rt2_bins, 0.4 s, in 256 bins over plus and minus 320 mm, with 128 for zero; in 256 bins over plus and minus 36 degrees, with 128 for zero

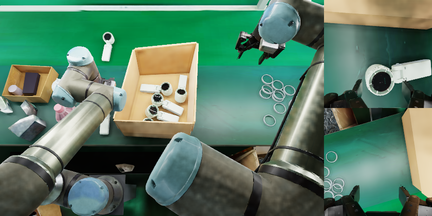R 454 -343 341, 0 0 -100, 29 96 0, 69. L 399 248 84, -9 1 -100, -99 14 9, 69. Camera 27 -27 920, 38 0 -93, 0 -100 0

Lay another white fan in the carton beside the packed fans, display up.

0 128 128 128 128 128 128 55 128 128 122 128 128 128 34
